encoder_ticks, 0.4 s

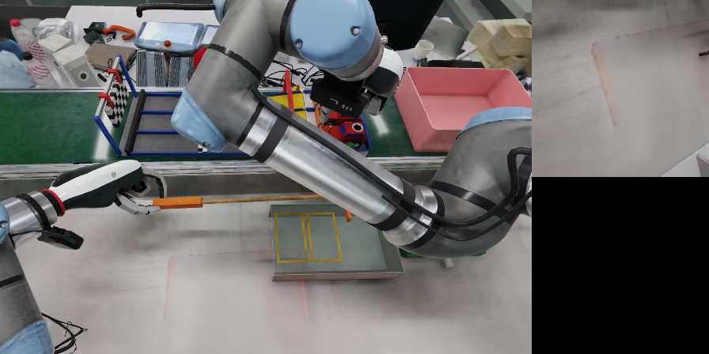R joints 49 -13 74 -301 -72 -34, 626 -235 364, 15 36 -92, 60 -78 -21, 65, tips -19 101 199, -16 179 200, -17 126 121, -38 126 106, -58 118 91. L joints -35 -117 -124 58 77 65, 492 161 218, -22 -73 -65, 97 -18 -14, 20, tips 8 117 191, 5 153 193, 8 123 121, 30 123 107, 51 116 93. Camera 183 -26 823, 52 -8 -85, -7 -100 5
2607,1899,2892,-1378,1232,1655,65,-19,101,199,-16,179,200,-17,126,121,-38,126,106,-58,118,91,1646,721,637,2710,2924,2785,20,8,117,191,5,153,193,8,123,121,30,123,107,51,116,93

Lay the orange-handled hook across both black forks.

2495,1854,3106,-1284,1283,1432,55,-19,102,199,-17,174,199,-17,126,121,-38,126,106,-58,118,91,1706,559,759,2727,2858,2758,0,8,117,191,5,154,193,8,123,121,30,123,107,51,116,93
